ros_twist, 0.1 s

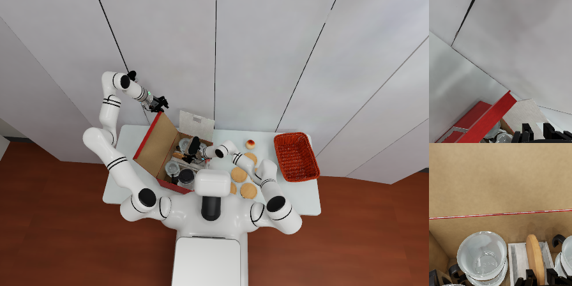R 366 172 102, 18 64 -75, 96 -27 0, 21. L 483 258 391, 31 -30 -90, 52 -75 42, 22. Camera -180 -20 1355, 46 3 -89, 7 -100 1

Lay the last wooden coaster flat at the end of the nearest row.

right_twist: {linear: {x: 0.008, y: -0.004, z: 0.006}, angular: {x: 0.01, y: -0.03, z: 0.00}}
right_gripper: {position: 0.021}
left_twist: {linear: {x: 0.000, y: 0.000, z: 0.000}, angular: {x: 0.00, y: 0.00, z: 0.00}}
left_gripper: {position: 0.022}
